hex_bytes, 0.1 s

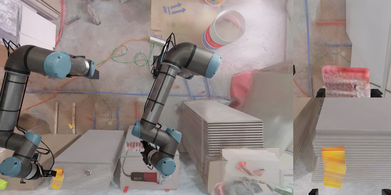R -540 997 -444, 4 86 -50, 100 -4 1, 80. L -3 1021 -295, -34 94 0, 1 0 -100, 61. Camera 1183, 2 100 0, 100 -2 0

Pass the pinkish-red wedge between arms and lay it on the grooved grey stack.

7FA8D88167BB81A75C12E800800800800800800C4F
